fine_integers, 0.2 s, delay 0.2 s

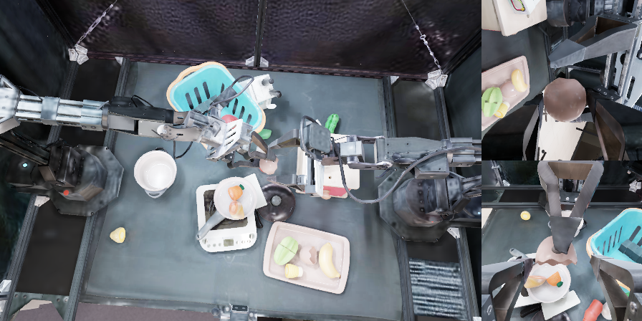R 4 -40 265, 1 89 -46, 100 -1 1, 63. L 4 -25 275, -6 -88 -46, -2 -46 89, 41. Camera -234 21 923, 34 1 -94, 7 -100 2
441,-3983,26465,-15550,-15498,-9576,6259,376,-2538,27526,20519,-637,-503,4050

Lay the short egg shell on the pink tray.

117,-3041,26901,-15383,-15361,-9594,6360,376,-2538,27525,20517,-636,-506,0
